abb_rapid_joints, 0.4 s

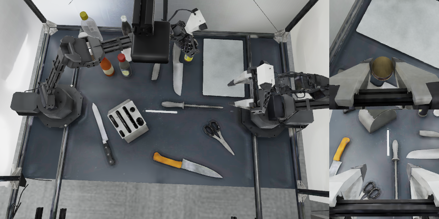R joints 0 -64 50 -2 48 2, 0 -244 298, -1 81 -58, 100 1 0, 62. L joints 24 37 -30 4 43 -3, 274 -127 164, 28 -57 -77, -90 -43 -1, 28. Camera -267 -27 1037, 26 1 -96, 5 -100 0
T_ROB_R: MoveAbsJ [-0.1,-63.9,49.9,-1.7,48.1,2.3], vmax, fine, tool0;
T_ROB_R: g_MoveTo 62.2;
T_ROB_L: MoveAbsJ [24.3,36.6,-29.6,4.0,43.5,-2.7], vmax, fine, tool0;
T_ROB_L: g_MoveTo 27.6;

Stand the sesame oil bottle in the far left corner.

T_ROB_L: MoveAbsJ [20.9,17.8,-14.2,14.1,44.1,-17.5], vmax, fine, tool0;
T_ROB_L: g_MoveTo 0.0;
